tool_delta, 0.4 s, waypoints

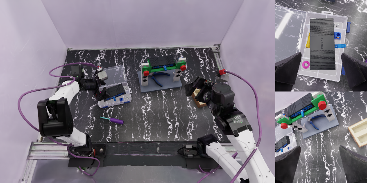R 253 668 413, -11 37 92, 91 41 -6, 86. L -203 831 513, 76 56 33, 39 1 -92, 86. Camera 939, -2 86 51, 100 2 0

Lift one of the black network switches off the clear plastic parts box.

L472503520500499499500
